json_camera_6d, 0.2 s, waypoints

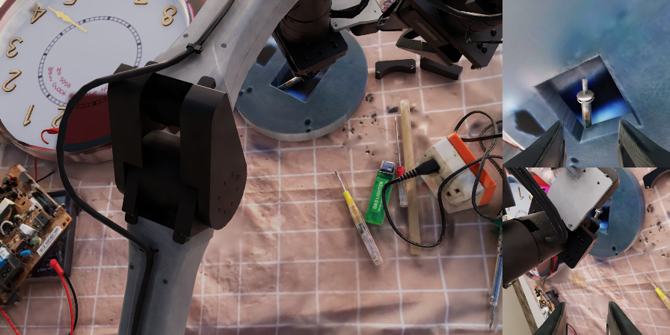R 143 -137 562, -39 2 92, 76 56 31, 27. L 69 -142 765, 7 29 95, 43 85 -29, 36. Camera 692, -21 -42 -88
{"right": {"position": [0.143, -0.137, 0.562], "rotation": [0.514, -0.825, 0.236, 0.764, 0.565, 0.312], "gripper": 0.027}, "left": {"position": [0.069, -0.142, 0.765], "rotation": [0.900, -0.430, 0.067, 0.430, 0.854, -0.294], "gripper": 0.036}}

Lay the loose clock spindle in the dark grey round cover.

{"right": {"position": [0.143, -0.136, 0.562], "rotation": [0.521, -0.821, 0.234, 0.763, 0.570, 0.304], "gripper": 0.028}, "left": {"position": [0.056, -0.134, 0.725], "rotation": [0.899, -0.435, 0.058, 0.432, 0.854, -0.290], "gripper": 0.049}}
